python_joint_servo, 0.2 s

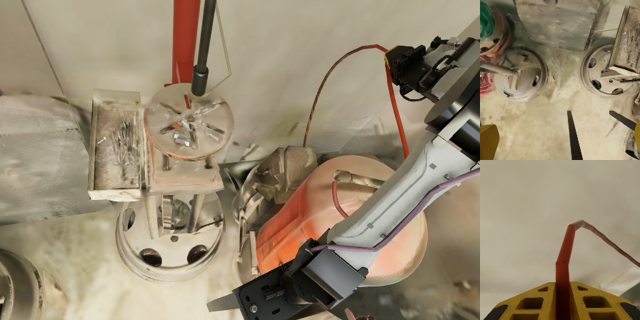R joints -64 130 87 8 -44 29, 357 -685 99, 89 -21 -41, -46 -48 -75, 9. L joints 13 78 99 -83 5 10, 280 278 316, 47 2 -88, 2 -100 -1, 94. Camera 48 -12 567, 33 -36 -87, -42 -88 21
right.servo_j([-1.111, 2.265, 1.519, 0.133, -0.774, 0.509])
right.gripper.move(0.009)
left.servo_j([0.222, 1.366, 1.721, -1.448, 0.091, 0.183])
left.gripper.move(0.094)

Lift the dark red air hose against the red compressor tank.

right.servo_j([-1.065, 2.375, 1.650, 0.350, -0.677, 0.569])
right.gripper.move(0.000)
